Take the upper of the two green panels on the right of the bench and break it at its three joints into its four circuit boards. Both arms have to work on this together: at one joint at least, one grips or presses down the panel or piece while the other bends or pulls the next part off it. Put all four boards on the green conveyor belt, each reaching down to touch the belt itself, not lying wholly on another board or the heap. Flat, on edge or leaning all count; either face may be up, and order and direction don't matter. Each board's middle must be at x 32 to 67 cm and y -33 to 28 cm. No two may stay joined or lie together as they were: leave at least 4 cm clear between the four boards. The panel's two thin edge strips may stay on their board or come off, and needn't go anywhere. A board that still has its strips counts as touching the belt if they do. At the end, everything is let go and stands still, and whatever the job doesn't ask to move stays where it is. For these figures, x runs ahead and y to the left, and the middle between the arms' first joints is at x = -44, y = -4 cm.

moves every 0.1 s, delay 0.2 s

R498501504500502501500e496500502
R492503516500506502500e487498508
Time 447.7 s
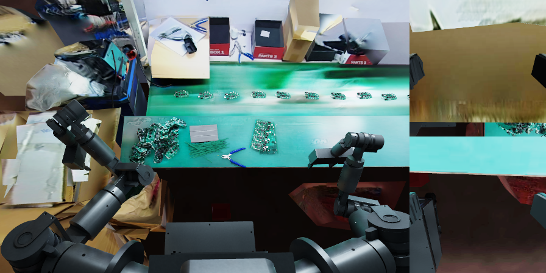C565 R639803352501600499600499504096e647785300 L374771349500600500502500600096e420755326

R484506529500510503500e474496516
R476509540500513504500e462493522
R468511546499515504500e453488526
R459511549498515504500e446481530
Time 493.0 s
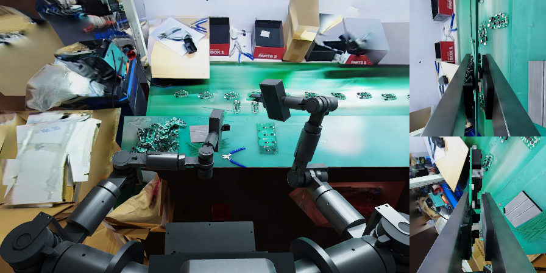C565 R550743412445564554536576446008e595760325 L519769402525555580498583444007e420738333

L498499505e501500500
L493497518500498501494e501500500
L484496534499495502494e502499499
L476496546498494502494e501500500
L466499554497494502494e500501500
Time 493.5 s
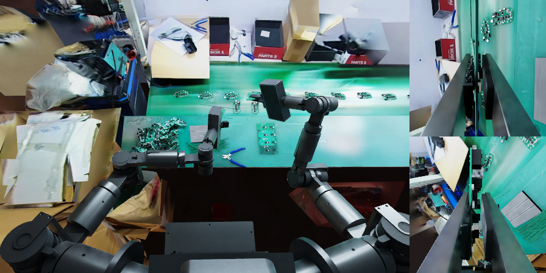C565 R550743412445564554536576446008e595760325 L516769407523555580499582443007e420739333

L456507558495493503494e500502499
L448518557492492503494e501501499
L442529550491493504494e501502499
L439539541490494504494e500503499
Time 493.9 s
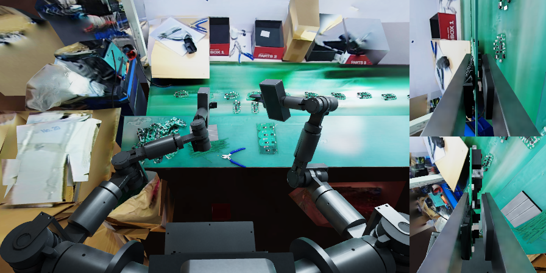C565 R550743412445564554536576446008e595760325 L499770431512561578501579438007e421739333

L441548529488495504494e501503499
L445553518488497504494e501503498
L453553508489498502494e500504498
L463548500490498502494e501503499
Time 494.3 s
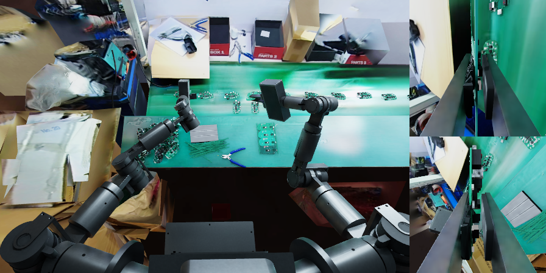C565 R550743412445564554536576446008e595760325 L472789447502574568502567426007e421740332

L474538496492499502494e502500499
L486521497495500501494e500501499
L495507498e500501500
hold
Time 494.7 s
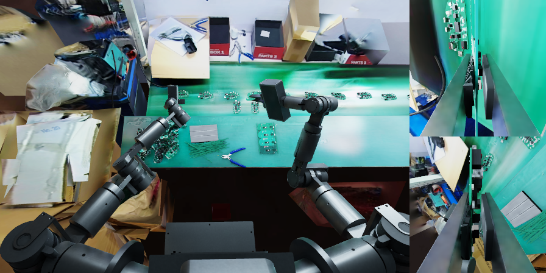C565 R550743412445564554536576446008e595760325 L458807447499582557501557418007e422741332

hold
hold
hold
L500500500500500500524
